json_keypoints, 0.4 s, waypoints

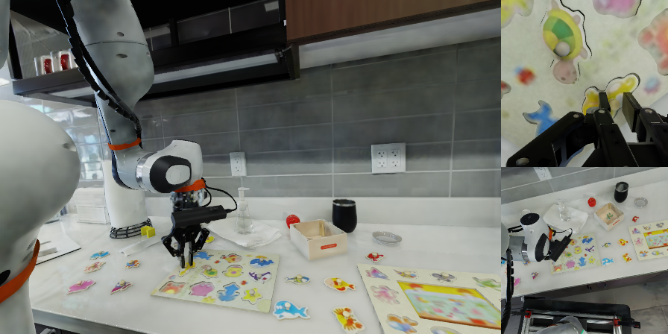R 389 124 29, -5 8 -100, -88 47 8, 17. Camera -8 -313 352, 88 46 -11, 46 -89 -7
{"arm": {"points": [395.0, 114.3, 148.5, 404.9, 115.5, 27.5, 372.7, 132.5, 30.5]}}

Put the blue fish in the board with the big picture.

{"arm": {"points": [396.6, 115.3, 149.4, 407.0, 116.5, 28.4, 374.4, 133.9, 31.5]}}
